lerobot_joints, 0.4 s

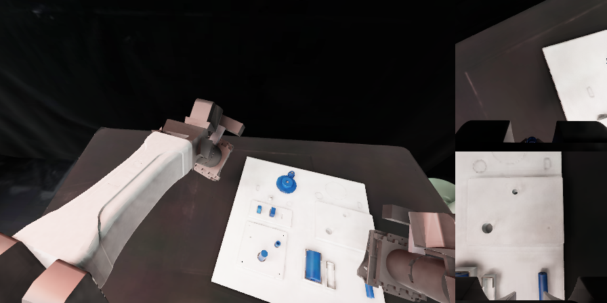R joints -2 76 49 -40 4 12, 256 -262 59, 38 -9 -92, -26 -97 -1, 34. L joints -16 126 109 -43 8 13, 486 91 75, 44 -28 -86, -52 -85 1, 10. Camera 192 55 550, 63 0 -78, 4 -100 2
{"right_j1.pos": -1.5, "right_j2.pos": 76.1, "right_j3.pos": 48.6, "right_j4.pos": -39.8, "right_j5.pos": 4.4, "right_j6.pos": 12.3, "right_grip.pos": 46, "left_j1.pos": -16.5, "left_j2.pos": 125.6, "left_j3.pos": 108.8, "left_j4.pos": -43.2, "left_j5.pos": 8.3, "left_j6.pos": 12.7, "left_grip.pos": 13}

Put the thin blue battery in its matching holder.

{"right_j1.pos": -5.9, "right_j2.pos": 76.4, "right_j3.pos": 46.0, "right_j4.pos": -39.3, "right_j5.pos": 2.7, "right_j6.pos": 5.7, "right_grip.pos": 46, "left_j1.pos": -25.6, "left_j2.pos": 126.8, "left_j3.pos": 113.9, "left_j4.pos": -45.2, "left_j5.pos": 3.6, "left_j6.pos": 5.2, "left_grip.pos": 0}
